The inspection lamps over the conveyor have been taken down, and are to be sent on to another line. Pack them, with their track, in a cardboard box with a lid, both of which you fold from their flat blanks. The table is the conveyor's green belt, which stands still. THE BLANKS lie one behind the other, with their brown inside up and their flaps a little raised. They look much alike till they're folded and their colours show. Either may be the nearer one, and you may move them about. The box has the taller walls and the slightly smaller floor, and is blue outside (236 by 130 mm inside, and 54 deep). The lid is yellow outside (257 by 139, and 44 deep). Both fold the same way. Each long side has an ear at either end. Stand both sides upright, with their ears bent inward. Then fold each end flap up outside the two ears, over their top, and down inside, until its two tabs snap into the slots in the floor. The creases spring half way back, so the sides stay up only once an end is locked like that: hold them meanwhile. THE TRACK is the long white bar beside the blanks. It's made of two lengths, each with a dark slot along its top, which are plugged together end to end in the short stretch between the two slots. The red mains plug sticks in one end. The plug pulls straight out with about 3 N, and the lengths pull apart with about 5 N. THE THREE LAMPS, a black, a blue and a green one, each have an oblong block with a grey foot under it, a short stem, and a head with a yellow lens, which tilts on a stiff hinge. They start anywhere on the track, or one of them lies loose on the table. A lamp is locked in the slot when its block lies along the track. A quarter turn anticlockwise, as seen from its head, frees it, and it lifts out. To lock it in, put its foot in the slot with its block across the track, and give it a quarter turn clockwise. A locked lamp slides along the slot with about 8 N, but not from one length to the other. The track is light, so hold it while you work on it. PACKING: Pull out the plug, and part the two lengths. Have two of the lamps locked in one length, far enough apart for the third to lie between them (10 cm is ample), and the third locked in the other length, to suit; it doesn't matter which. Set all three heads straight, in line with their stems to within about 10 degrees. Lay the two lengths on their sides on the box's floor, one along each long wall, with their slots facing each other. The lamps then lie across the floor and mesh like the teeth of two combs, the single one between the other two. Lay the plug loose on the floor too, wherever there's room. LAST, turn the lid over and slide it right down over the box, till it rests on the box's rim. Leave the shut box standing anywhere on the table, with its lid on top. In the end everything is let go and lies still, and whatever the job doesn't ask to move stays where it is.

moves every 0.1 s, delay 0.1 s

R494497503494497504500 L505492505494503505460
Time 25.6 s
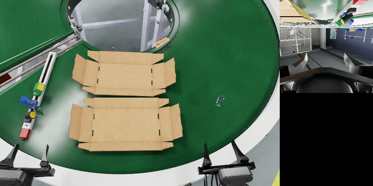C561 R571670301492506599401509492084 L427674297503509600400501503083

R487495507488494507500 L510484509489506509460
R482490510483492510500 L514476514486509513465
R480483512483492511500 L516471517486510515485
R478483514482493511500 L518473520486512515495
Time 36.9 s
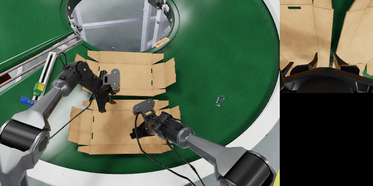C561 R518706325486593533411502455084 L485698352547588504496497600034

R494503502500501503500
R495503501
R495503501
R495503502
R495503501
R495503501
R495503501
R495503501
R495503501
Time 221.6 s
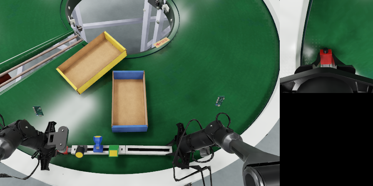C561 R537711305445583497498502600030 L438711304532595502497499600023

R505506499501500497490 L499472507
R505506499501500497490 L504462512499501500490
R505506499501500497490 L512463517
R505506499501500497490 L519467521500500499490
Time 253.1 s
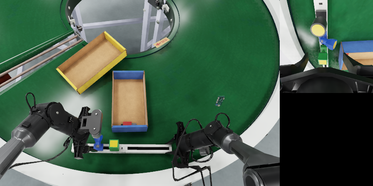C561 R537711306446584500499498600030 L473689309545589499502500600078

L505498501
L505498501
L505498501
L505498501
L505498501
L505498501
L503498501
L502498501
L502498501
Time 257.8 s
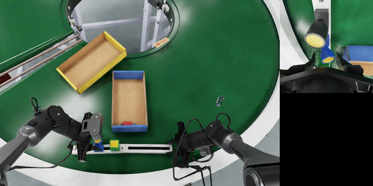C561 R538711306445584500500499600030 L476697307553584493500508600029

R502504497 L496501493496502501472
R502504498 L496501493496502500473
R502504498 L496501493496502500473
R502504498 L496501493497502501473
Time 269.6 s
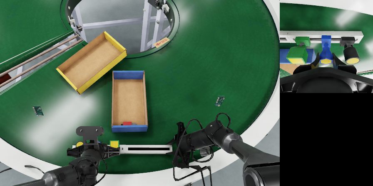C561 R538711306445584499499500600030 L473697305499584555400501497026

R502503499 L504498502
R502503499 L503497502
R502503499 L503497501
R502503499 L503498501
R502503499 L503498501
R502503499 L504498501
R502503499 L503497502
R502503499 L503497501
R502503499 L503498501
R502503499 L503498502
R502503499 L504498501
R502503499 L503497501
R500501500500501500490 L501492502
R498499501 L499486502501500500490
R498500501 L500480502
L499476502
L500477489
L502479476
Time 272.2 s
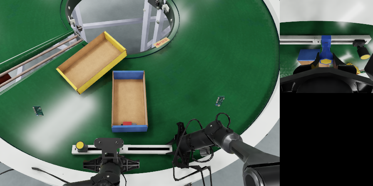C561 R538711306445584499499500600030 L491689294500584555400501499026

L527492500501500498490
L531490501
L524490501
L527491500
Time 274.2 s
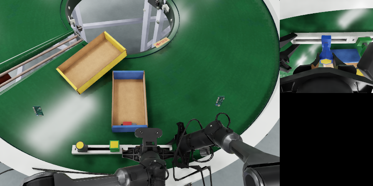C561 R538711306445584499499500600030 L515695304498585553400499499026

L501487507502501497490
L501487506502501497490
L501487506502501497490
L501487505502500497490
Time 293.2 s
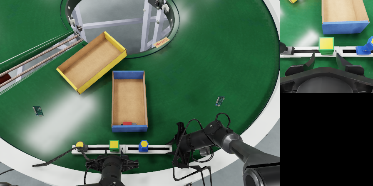C561 R538711306446584500499500600030 L489700301497577564600502502046

R504507499501499497490 L497516511
R504507499501500497490 L496517511500498502500
R504507499501500497490 L496513508500498502500
R504507499501499497490 L496512507500498502500
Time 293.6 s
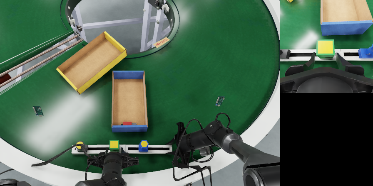C561 R538711306446584500499500600030 L489703303497577564600502502046

R504507499501499497490 L495512507500498503500
R504507499501499497490 L495512507500498503500
R504507499501500497490 L495513507500498503500
R504507499501499497490 L495512507
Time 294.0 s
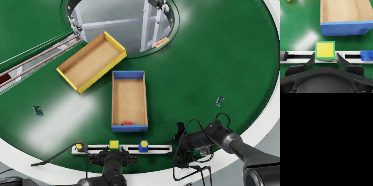C561 R538711306446584500499500600030 L489705305497577564600502502046

R504506499 L495511506
R504506499 L494509504
R504506499 L494507503
R504506499 L494507502500498503460
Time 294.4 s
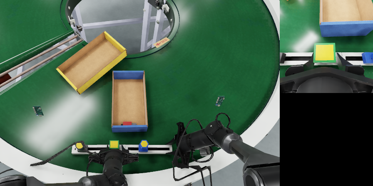C561 R538711306446584500499500600030 L490706306497577564600502502046

R504506499 L494507502500498503460
R504506500 L495507501500499503467
R504505500 L495507501500499503468
R503505499 L495507501500499503468
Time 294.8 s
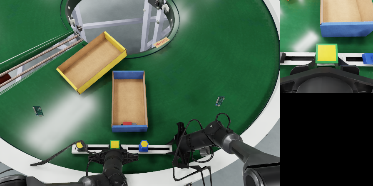C561 R538711306446584500499500600030 L489706306497577564600501503033

R503505499 L494507501500499503490
R503505499 L494507501500499503490
R503505499 L494507501500499504490
R503505499 L494507501499499504490
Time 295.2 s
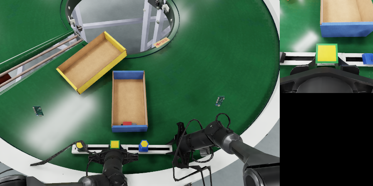C561 R538711306446584500500500600030 L489706306497577564600501503033

R503505499 L494507501500500504490
R503505499 L494507501500499504490
R503505499 L494507501499499504490
R503505499 L494507501500499504490
R503505499 L494507501500499504490
R503505499 L494507501499499504490
R505505501 L486505504501497506490
R507505503501500497490 L478502507503495508490
R508507505502500496490 L471501508503493510490
R511508506503500495490 L465500510504491511490
R507506504502500496490 L468500509504493509490
R505505502501500498490 L473500507503496507490
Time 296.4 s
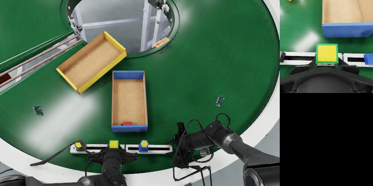C561 R538711306446584500500500600030 L487706307495576565600503505033

R503505501 L476500506502498505490
R502504500500499499490 L479500505501499504490
R502503500 L481500503501500504490
R501503499 L485499502
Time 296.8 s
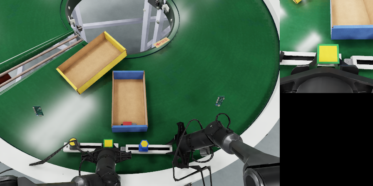C561 R538711306446584500499499600030 L482705307494576565600503505032

R501503500499500499490 L486498503501501502490
R500503499 L487497503
R501503500 L490483503501501502490
R502504500 L492469503501501502490
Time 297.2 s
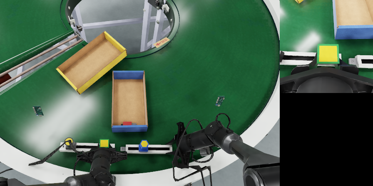C561 R538711306446584500499499600030 L480704307496576565600502503032

R502504500 L493465503
R502504500 L494463507500495499490
R502504500 L496464510499492496490
R499501500499500500521 L499470513496487491490
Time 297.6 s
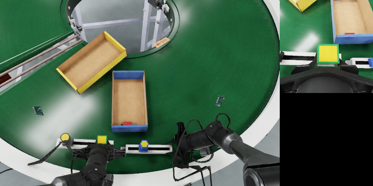C561 R538711306446584500499499600030 L479692308498576565600498505032

R497498500499500502521 L502476515495483489490
R502491501499500502517 L504483519493481488490
R506483502 L506487521492480488490
R510476502 L508493523491480489490
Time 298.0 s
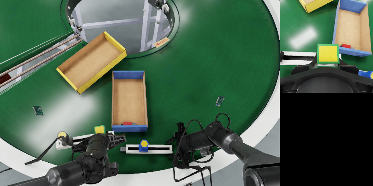C561 R539710306447585499498499600050 L479684313497580559595485526032

R511472503 L510497523491480489490
R509470502 L511498524491481488490
R507469502499502502500 L512497525491481486490
R506467502499502502500 L513496526490481485490
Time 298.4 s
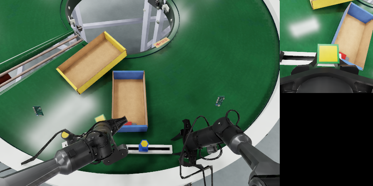C561 R543703306446584500497498600050 L481684321495586550585477548032

R506467502499502503500 L514495526490481484490
R504476502499502503500 L515494527491482483490
R501485501498502503500 L516494527491482482490
R499491502498502502500 L516493528491483481490
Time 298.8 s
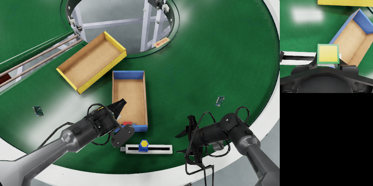C561 R545696306446584500497498600050 L483683330499592539566472570032

R498493502499502502500 L517491528491483480490
R498493503499502502500 L518490528491483478490
R497493503499502503500 L519488528491484477490
R497493503499502503500 L520486529491484476490
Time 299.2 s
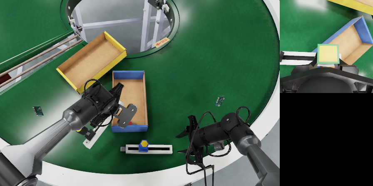C561 R545696306446584500497498600050 L485683339509595529545470584032

R497493503499502503500 L521484530492485476490
R497493503499502503500 L522483531492486475490
R497493503499502503500 L523481531492486474490
R498495502499502502500 L524478531492487472490
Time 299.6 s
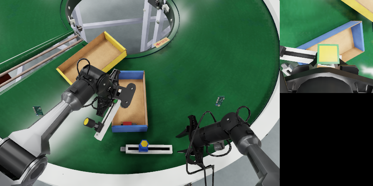C561 R545695307446584500497499600050 L487683348521595522527472592032

R498496502 L525476531492487471490
R498498501 L526474532493489469490
R499498501 L528472532494490468490
R499499500 L532472531495492467490
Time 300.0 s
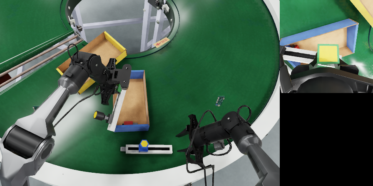C561 R545695307445584500498499600050 L490683358540590516509479597032

R500500500 L535472530495493466490
R500500499 L538473526495495466490
R500501499500500500500 L537472522495497468490
L532470516497498472490
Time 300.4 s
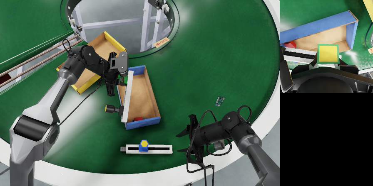C561 R545695307445584500499499600050 L497686367560579511498487599032

R500501498 L529468512499498476490
R500501498 L527466509501498480490
R500501498 L525465509503498482490
R500501498 L524463508503498482490
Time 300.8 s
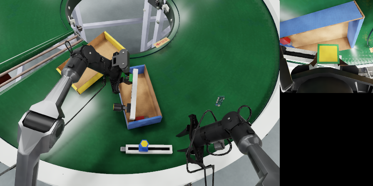C561 R545695307445584500499499600050 L501689370568573509497491600032

R500502498 L523461508504498482490
R500502498 L522460508504498482490
R500501499499500499500 L522459509504498483490
L522459509504497483490
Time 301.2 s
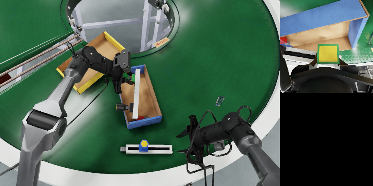C561 R545695306445584499499500600050 L504691371571570508498491600032

L520458507503497484490
L517457504503497485490
L515457504504497486490
L515456504504497486490
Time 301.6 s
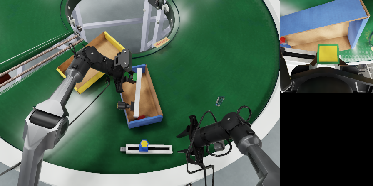C561 R545695306446584499499500600050 L505691372572569508497492600032

L515456504503497486490
L514456504503497486490
L514456503504497486490
L514457502503497486490
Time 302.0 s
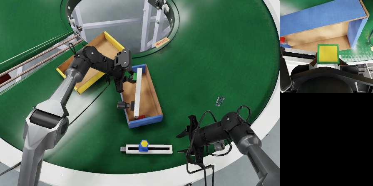C561 R545695306446584499499500600050 L505691372573568508497491600032

L515457502503497487490
L514457503503497487490
L514457503503497487490
L514457503503497487490
L514457503503497487490
L514457502503497487490
L514457502503497487490
L513458502503497487490
L513457502503497487490
L513457502503497487490
L513457502503497487490
L514457502503497487490
L514458502503497487490
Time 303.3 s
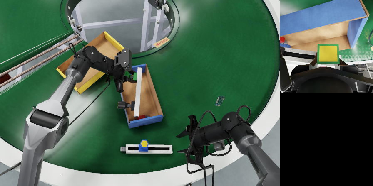C561 R545695306446584499499500600050 L505691373573568508497491600032

L512461502503497488490
L512462502503497488490
L512463502503498488490
L512465501502498489490
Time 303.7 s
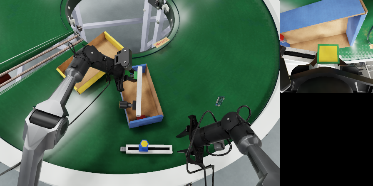C561 R545695306446584499499500600050 L506689373574567509496490599032

L511465501502498489490
L511465501502498489490
R502500515503498500522 L511466501502498489490
R504500530505497501522 L512466502502498489490
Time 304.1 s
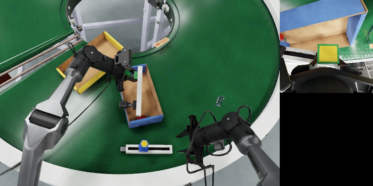C561 R545695307446584500498500600062 L506689373574567509496490599032

R506501538506496501510 L512467502502498489490
R507501542507496501500 L512467502502498489490
R506499544508496501500 L511467502502498490490
R506498543508496501500 L511467501502498490490
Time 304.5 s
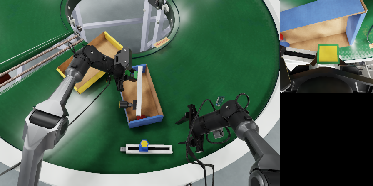C561 R546695320446584501492493599071 L506689373574567510496490599032

R504497544509497501500 L511468501502498489490
R503496545510497501500 L511469501501498490490
R502495544510497502500 L511469501501498490490
R499496545510497501500 L511468501501498490490
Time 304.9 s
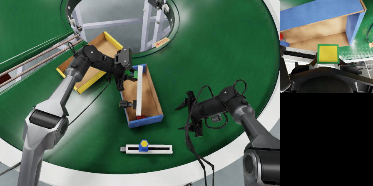C561 R547696334445583505487486598071 L506689373574566510496490599032

R496496546510497501500 L511469500501498490490
R494496545510497501500 L511470500501498490490
R491496546511496501500 L511470500501499490490
R490495546512496501500 L511470500501499490490
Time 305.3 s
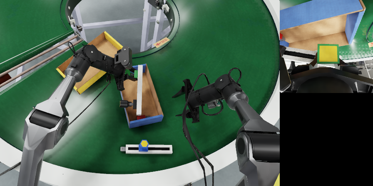C561 R545698348444582508483479596071 L506688374574566510496489599032

R489494546512496501500 L511470500501499490490
R489492547512497502500 L511470499501499490490
R489490548513497502500 L511470499501499490490
R489488547513497502500 L511470499501499490490
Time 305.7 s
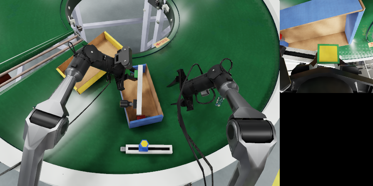C561 R541701362443581511479472594071 L506689374574566510496489599032

R484487530511498501500 L511470499501499490490
R478487514508499501500 L511470499501499490490
R474487505507500502500 L511470499501499490490
R474487504507502502500 L510472499501499491490
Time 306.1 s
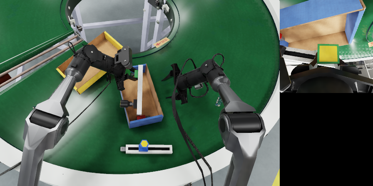C561 R535704367442581512475468591071 L507688374575565510495490599032

R476486502506502502500 L508475500501499492490
R481483502505503502500 L505482500501499494490
R486481501505504502500 L504488500501499496490
R490481500505506502500 L503490500500499497490
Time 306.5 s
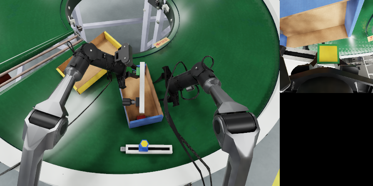C561 R528706364442580511475470592071 L508683374578562511495489599032

R492479500506507502500 L503493500500499497490
R492477500507508502500 L503495500500499497490
R491476500507508502500 L503496501500499497490
R491477500507507502500 L503497501500499497490
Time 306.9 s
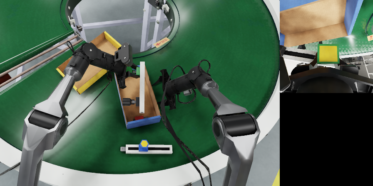C561 R526707362442581513480470593071 L508683374578562511495489599032

R491478500507507502500 L503498501500499497490
R492478500507507502500 L503499501500498497490
R492478500507508501500 L503499501500498497490
R492478500507508501500 L503499501500499497490
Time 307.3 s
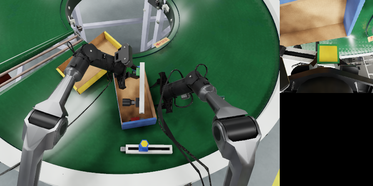C561 R524707359443580516484470594071 L508685374578562511494489599032

R492479500507508501500 L503497501500499497490
R492479500507507502500 L503497501500499497490
R495479503507506502500 L503497501499499497490
R496479503507505501500 L503498501499499497490
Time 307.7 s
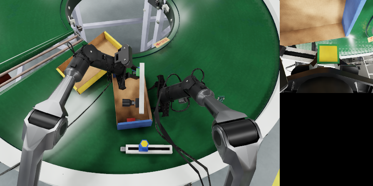C561 R521707356444580519489470595071 L508685374578562512495488599032

R496479503506506501500 L503499501499499497490
R496480503506506501500 L503499501499499497490
R496480502506506501500 L503500501499499497490
R496480502507506501500 L503501501499498497490
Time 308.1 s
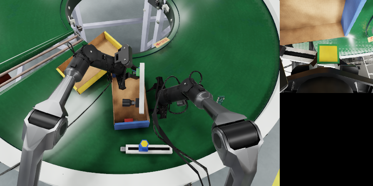C561 R520707354444581520492471595071 L508685374578562512495488599032

R496480503507505501500 L503502501499498497490
R497480505507504501500 L503501501499499497490
R499480507507503501500 L503498501500499497490
R501480508507503501500 L503496500499499497490
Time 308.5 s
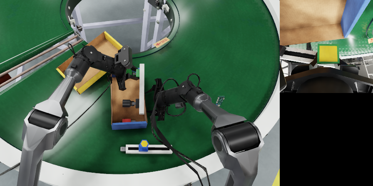C561 R518707353445581521494471596071 L508687374578562512495488599032

R501480508507503501500 L503497500499499497490
R501479508507503501500 L503497500499499497490
R502479508507503501500 L503497500499499497490
R501479508507502501500 L503497500499499497490
R501480507507502501500 L503497500499499497490
R502480507507502501500 L503497500499499497490
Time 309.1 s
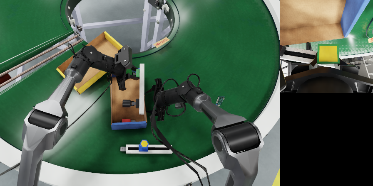C561 R518707353445580522495471596071 L508687374578561512494489599032

R502480508507502500500 L502497501
R502480508507502500500 L501497501
R502480508507502500500
R502480508507502500500
